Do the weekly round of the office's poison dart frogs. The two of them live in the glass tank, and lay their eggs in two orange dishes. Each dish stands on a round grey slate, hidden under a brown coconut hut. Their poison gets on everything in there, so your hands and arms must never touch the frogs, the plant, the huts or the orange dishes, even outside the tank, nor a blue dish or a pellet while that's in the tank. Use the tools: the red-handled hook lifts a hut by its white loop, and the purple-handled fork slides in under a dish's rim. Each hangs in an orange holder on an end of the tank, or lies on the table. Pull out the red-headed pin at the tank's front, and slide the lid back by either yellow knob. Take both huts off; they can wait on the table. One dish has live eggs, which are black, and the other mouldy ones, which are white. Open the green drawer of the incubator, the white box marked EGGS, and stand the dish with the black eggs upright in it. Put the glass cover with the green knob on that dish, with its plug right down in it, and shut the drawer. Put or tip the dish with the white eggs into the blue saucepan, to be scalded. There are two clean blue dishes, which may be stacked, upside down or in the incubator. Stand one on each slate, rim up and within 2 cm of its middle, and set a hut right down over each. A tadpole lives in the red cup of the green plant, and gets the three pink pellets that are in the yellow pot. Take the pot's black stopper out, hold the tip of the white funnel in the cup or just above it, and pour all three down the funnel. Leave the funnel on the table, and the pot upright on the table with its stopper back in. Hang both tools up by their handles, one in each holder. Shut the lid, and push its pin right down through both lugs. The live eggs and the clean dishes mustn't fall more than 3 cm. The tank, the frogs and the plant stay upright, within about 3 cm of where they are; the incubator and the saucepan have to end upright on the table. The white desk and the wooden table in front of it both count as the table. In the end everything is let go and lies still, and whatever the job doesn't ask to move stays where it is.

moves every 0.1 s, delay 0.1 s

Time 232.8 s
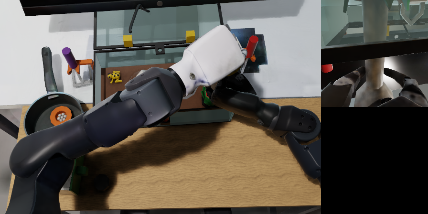C567 R531681350475496597403496475027e594679260 L529651340525580555584453529037e444654288

L513493508495499497490
L511494506496500497490
L510496505496500498490
L508497504497500498490
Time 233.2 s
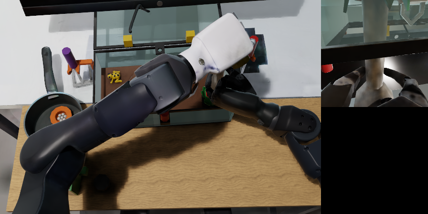C567 R531681350475496597403496475027e594679260 L533650343527583550582453534037e450651290

L508497504495498499490
L508497504492497500490e511486504
L507496504492497500490e510485504
L504496503497498500490
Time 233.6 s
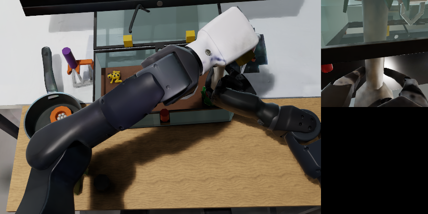C567 R531681350475496597403496474027e594679260 L536650345527586543580455539037e453649290

L502498501
hold
hold
hold
L501502500496500497490
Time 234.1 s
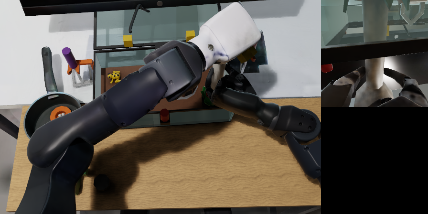C567 R531681350475496597403496474027e594679260 L536649346526587543580456541037e454647291

L500505500492501494490
L498505502489501490490
L497506503486500488490
L496506504485500488490
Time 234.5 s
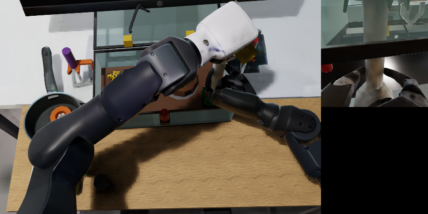C567 R531681350475496597403496474027e594679260 L536650346535588532576454546037e454648290

L497505503486501487490
L498504503487500486490
L497505503486499487490
L498505502486500487490
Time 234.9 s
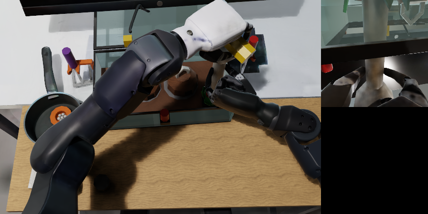C567 R531681350475496597403496474027e594679260 L535652347550586514568451555037e454652289

L498504503487500486490
L497502503487500486490e497506498
L496501503486500486490e497504499
L494501505486499488490
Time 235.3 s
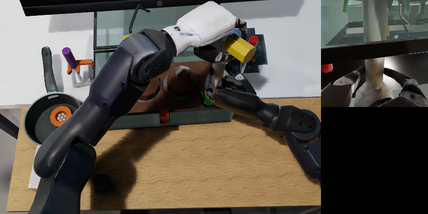C567 R531681350475496597403496474027e594679260 L536653347566575497559451564037e454655288

L494500506487499487490
L495499505487500487490
L496499503487500487490
L498499503489500489490
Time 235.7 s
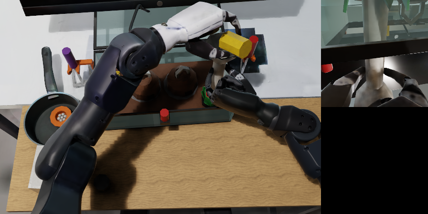C567 R531681350475496597403496474027e594679260 L533652349579559484549455575037e455657288

L498500502491500491490
L499500501495500495490
hold
hold
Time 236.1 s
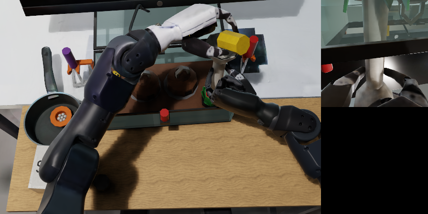C567 R531681350475496597403496474027e594679260 L533652350583552480546458578037e455658287

hold
hold
hold
L500499499504500503490
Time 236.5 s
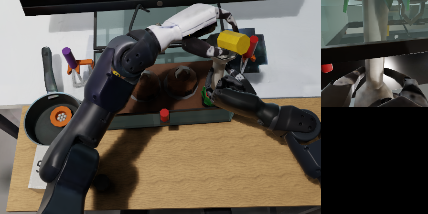C567 R531681350475496597403496474027e594679260 L533652350583551480545457578037e455658287

L501498499508499507490
L501497499512499511490
L502496499514500513490
L501495499514500513490
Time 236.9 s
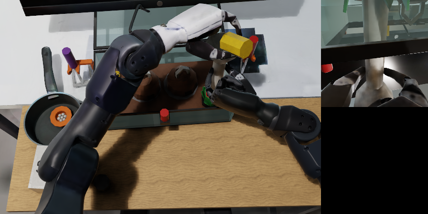C567 R531681350475496597403496474027e594679260 L534652348577561485551454573037e455657288

L501495498514499513490e490486505
L501495498515499513490e490485505
L500496499516500514490
L500495499515500514490
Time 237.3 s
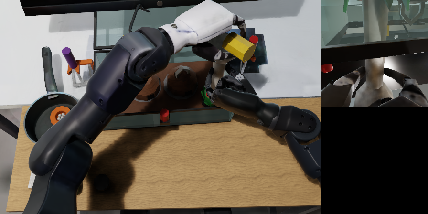C567 R531681350475496597403496474027e594679260 L535652347565576498559451564037e452653289

L501494499514500514490
L501493499515500513490
L501494499515500513490
L500495499514499513490
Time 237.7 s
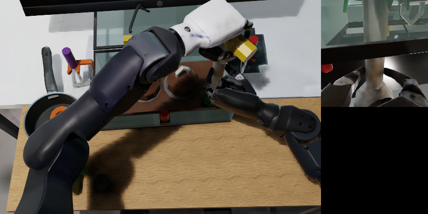C567 R531681350475496597403496474027e594679260 L536650346549586515569451553037e452648291

L500495500514499514490
L501494499515500513490
L501493499515500513490
L500494499512500511490
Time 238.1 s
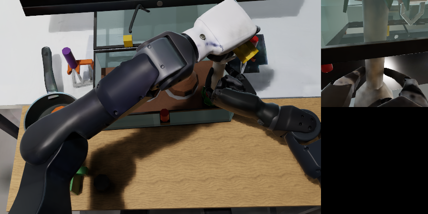C567 R531681350475496597403496474027e594679260 L537649346534589530577455546037e452644292

L500495500509500508490
L499496501506499504490
L498498502503499502490
L497499502
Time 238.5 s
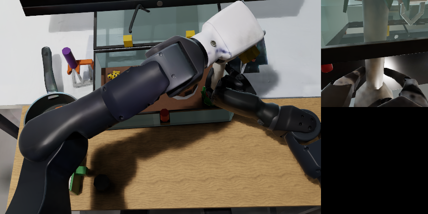C567 R531681350475496597403496474027e594679260 L537648345527588539581458541037e453641292

L497499502
L497499502
L498499502
L498499502
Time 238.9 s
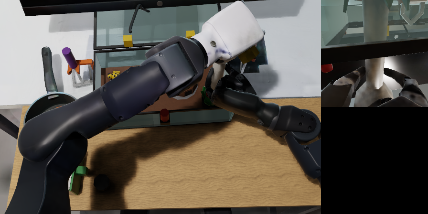C567 R531681350475496597403496474027e594679260 L537648345526588539581458541037e452641292

hold
hold
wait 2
L492500495504501501490
L484501491509502502490
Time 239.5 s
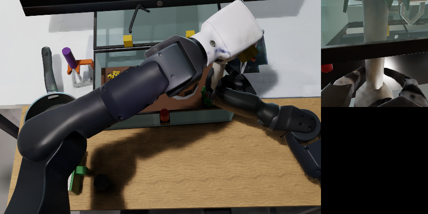C567 R531681350475496597403496474027e594679260 L536648345525588541581458540037e451641292

R501485502500501500490 L475503485513504503490
R502471505 L469506483515504504490
R503474505 L478505489509502502490
R504471506 L477504488509502503490
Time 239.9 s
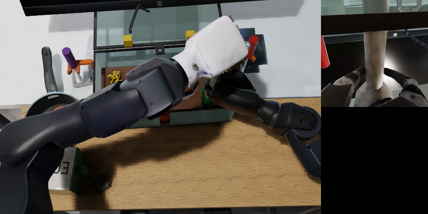C567 R530676351474498597403495474027e595677261 L528647340524580555585455529037e440644291

R502469505 L472502484515502504490
R502474504 L479502486510502503490
R505484499497504501490 L476506487508500503490
R508494493491507502490 L471506484512500505490
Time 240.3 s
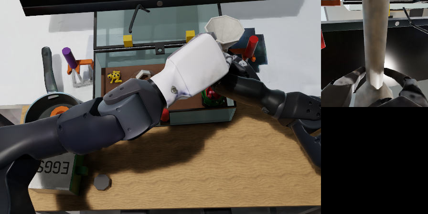C567 R531668352476499597403495476027e597673263 L520646335522570568587455519037e430646288

R506496491492505501490e516489495 L475506484510500504490
R508500490491506501490e518487495 L472507485509498504490
R510503489489508501490 L469504483511498504490
R508501490491507501490 L473504483509499504490
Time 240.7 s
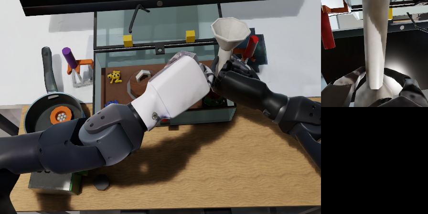C567 R533667348486513598402488487027e602670261 L509646328517557580590457511037e419649283

R506501489491506501490e514485497 L470507484509497504490
R506503489489507502490e516481499 L468507482511496504490e475517480
R508500490490506500490 L469509481509496504490e476518478
R508496491491506500490 L473522484505495504490
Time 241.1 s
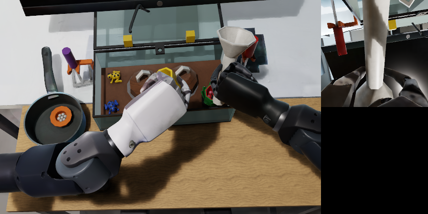C567 R534669344493527596401484497027e606666260 L499647322512546588591460508037e411652278

R507497490490507501490 L477530486503494505490
R507497489490507502490e512479502 L480536486500494505490
R506498489490506502490e514473503 L486540489498495505490
R510496491491507500490 L489542492497494505490
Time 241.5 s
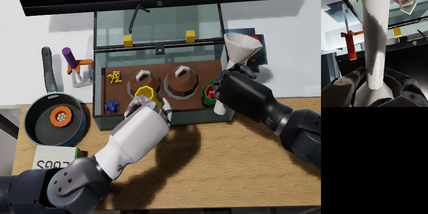C567 R537670338501544590402481510027e609662260 L490657317501539592593466514037e406661270

R510494493492507500490 L491544493496494505490
R505495495495504501490 L496530494497497503490
R505496495494505501490e508477504 L496530494497496504490
R506497493491507502490e509472505 L494533495498494505490
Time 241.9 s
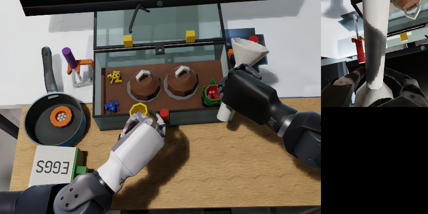C567 R538669336506553585404480519027e611657260 L487668315493541591593471520037e405668265

R509493493492507501490 L493541493497494506490
R507491497496504500490 L496530494497497504490e504521485
R506495495495504500490 L496530494497495505490e506522485
R507498493491507501490 L494533494498492506490
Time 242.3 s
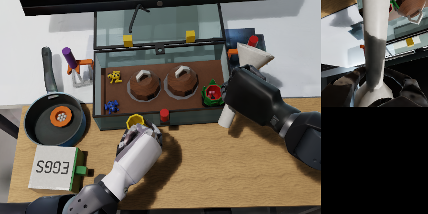C567 R540668333511562578406481528027e613650262 L484680314483541590594478527037e406675260

R507497491490508502490e503482504 L494540492498492508490
R504495496495504502490e504483503 L497529493497496505490
R506496496495504501490 L497529493497495505490
R507501493491507501490 L494532494499492508490
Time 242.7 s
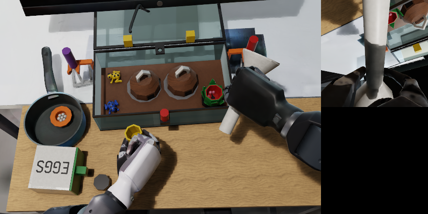C567 R542668330514572568409482537027e614646263 L481690312472540587592486536037e409682256

R507502491490507501490 L494541492498492509490
R506512491490507502490 L496539491497493508490
R507525491490507502490 L496533493497494507490e512521481
R506533490489507502490 L497528494498495506490e511519482
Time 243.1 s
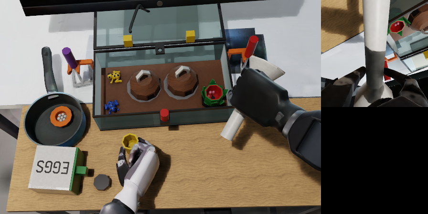C567 R544671326518580557413486548027e614645263 L478703311458536584589497546037e413687251

R505539489489506502490 L499523495499497502490
R504540490490506502490 L501519497
R505542491490506502490 L502517498
R503529494493504501490 L502511498
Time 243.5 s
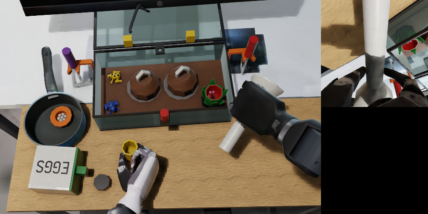C567 R546684322519588544418490556027e614651261 L477710310454535582587500549037e415692247

R504528494494504501490 L502506498
R504532494493505502490 L502503498
R504539491491505502490 L502502499
R503529493493504501490 L502501499
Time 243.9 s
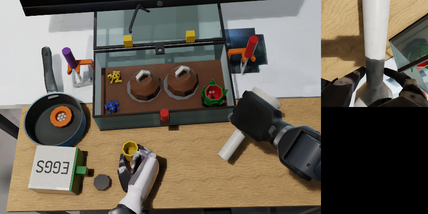C567 R547696320520591535421493561027e613656259 L477712310454535582587500549037e416692246

R503528493494504501490 L502501499499500500530
R504533493493504502490 L502501499499500500530
R503527494494503501490 L501501499499500500523
R502524495496502500490 L500501500500500500506
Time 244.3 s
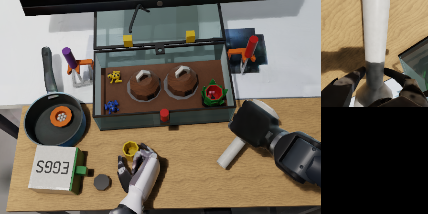C567 R549709318520595525425499566027e611662257 L477712310454535582587500549055e416693246

R500522497
R499515498
R501508498
R500503499500500500530 L503493496
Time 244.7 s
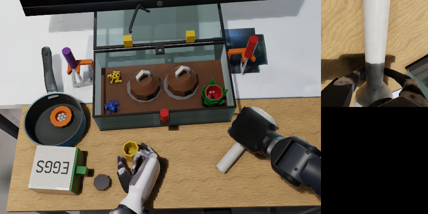C567 R549714317520595524425499566027e611664256 L477712310454535582587500549056e416693246

R500501500500500500530 L505486492
R501501500500500500520 L507483490
R501501500500500500506 L507484490
L505490494
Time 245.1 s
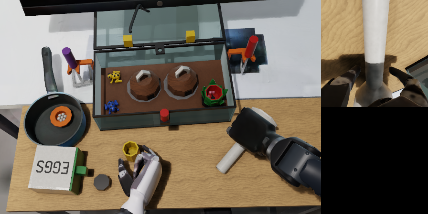C567 R549714317520595524425499566045e611664256 L479708307454535582587500549056e417693246

L503496498
R500494500
R500488499
R500486500
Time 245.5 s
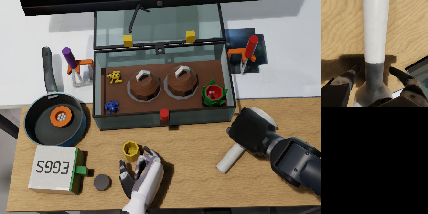C567 R548713316519595524425499566045e611664256 L480706306454535582587500549056e417693246

R501488502
R501491501
R501492500
R501491499
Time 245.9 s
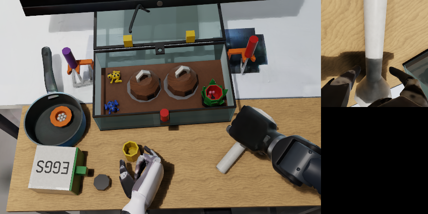C567 R548709316519595524425498566045e611663256 L480706306454535582587500549056e417693247

R501490500e499501500
R500491500e499502500
R499495500
hold
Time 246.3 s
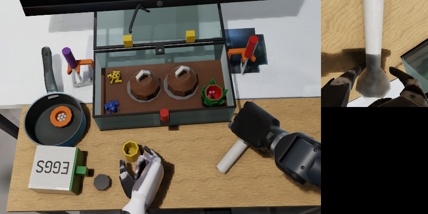C567 R549705317520595525426498567045e612662256 L480706306454535582587500549056e417693247

hold
hold
hold
hold
hold
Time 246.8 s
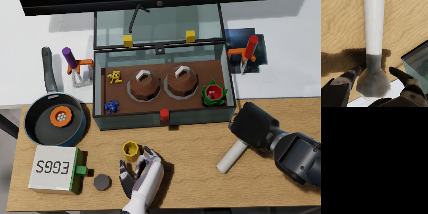C567 R549705317520595525425498567045e611662256 L480706306454535582587500549056e417693247

hold
L497490498498502496500
L493480497495504491500
L487467497495506487500
L484460497494507485500
L481463496492506485500
